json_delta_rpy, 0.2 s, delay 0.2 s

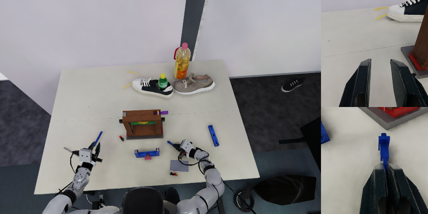R 334 -139 10, 51 78 -37, 84 -55 0, 3. L 320 252 151, 96 -20 -20, -21 -98 -3, 21. Camera 36 -40 1035, 47 -3 -88, -5 -100 1

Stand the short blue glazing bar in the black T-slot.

{"right": {"position": {"x": -0.6, "y": 0.7, "z": 13.6}, "rotation": {"roll": 0.0, "pitch": 0.1, "yaw": 0.5}, "grip": 0.00}}
